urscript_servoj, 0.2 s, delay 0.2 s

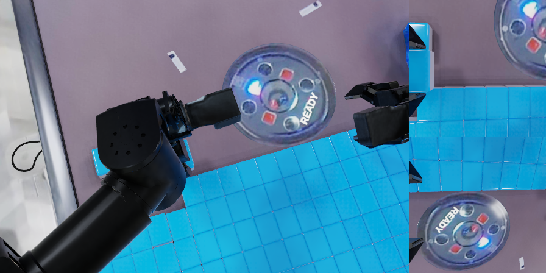R joints -21 -66 58 -106 3 18 29, 407 -275 100, 37 34 -86, 92 0 39, 65. L joints -34 17 -63 -84 -32 55 -71, 422 44 73, 0 -18 -98, -100 -4 1, 51. Camera 158 64 925, 32 -8 -94, -25 -97 0
servoj([-0.3680, -1.1499, 1.0186, -1.8461, 0.0542, 0.3136, 0.5061]) # right
rq_move(99) # right
servoj([-0.5960, 0.2935, -1.1003, -1.4739, -0.5565, 0.9650, -1.2430]) # left
rq_move(133) # left

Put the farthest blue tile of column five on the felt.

rq_move(98) # right
servoj([-0.7093, 0.0972, -1.0787, -1.0394, -0.4870, 0.7623, -1.1383]) # left
rq_move(164) # left
